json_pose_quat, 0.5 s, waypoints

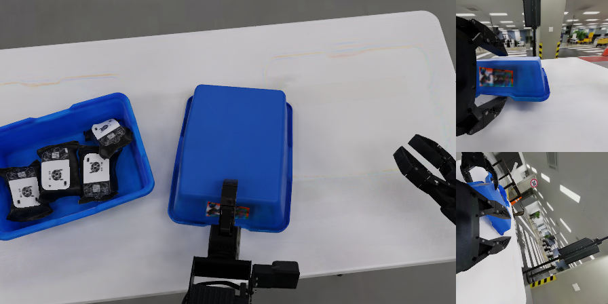R 443 -368 189, 81 58 -3, 51 -74 -43, 51. L 416 -47 86, 84 -17 -51, -50 8 -86, 103. Camera 146 -15 1016, 36 -4 -93, -10 -100 0
{"right": {"position": [0.443, -0.368, 0.189], "rotation": [0.352, -0.716, -0.064, -0.600], "gripper": 0.051}, "left": {"position": [0.416, -0.047, 0.086], "rotation": [0.309, -0.555, 0.668, -0.387], "gripper": 0.103}}

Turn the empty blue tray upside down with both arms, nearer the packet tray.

{"right": {"rotation": [0.352, -0.717, -0.063, -0.599], "gripper": 0.052}, "left": {"position": [0.377, -0.040, 0.045], "rotation": [0.321, -0.544, 0.669, -0.393]}}
